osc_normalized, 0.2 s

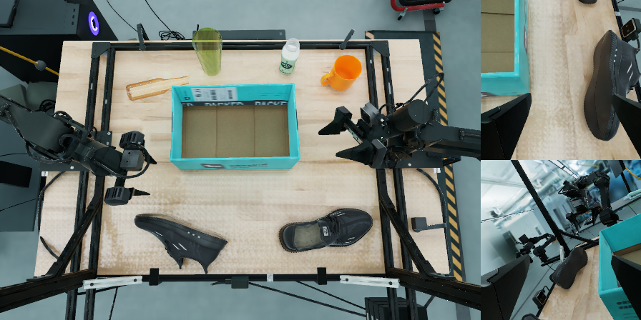R -35 -222 236, -29 95 14, 79 32 -52, 80. L -108 229 188, -20 -57 -80, -98 11 17, 80. Camera -244 -4 981, 22 0 -98, -1 -100 0

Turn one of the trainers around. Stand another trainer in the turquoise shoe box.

[0.000, 0.000, 0.000, 0.000, 0.000, 0.000, -1.00, -0.164, -0.019, -0.044, 0.220, -0.117, -0.121, -1.00]
